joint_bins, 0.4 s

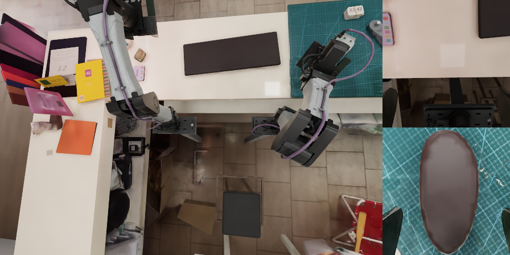R joints -27 59 23 -5 6 5, 240 -371 53, 62 -44 -65, -58 -82 0, 87. L joints 12 85 109 -88 5 10, 269 274 291, 44 -1 -90, 1 -100 1, 87. Camera -123 5 856, 13 16 -98, 3 -99 -16

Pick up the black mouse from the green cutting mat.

128 137 123 141 128 129 255 128 128 128 128 128 128 255
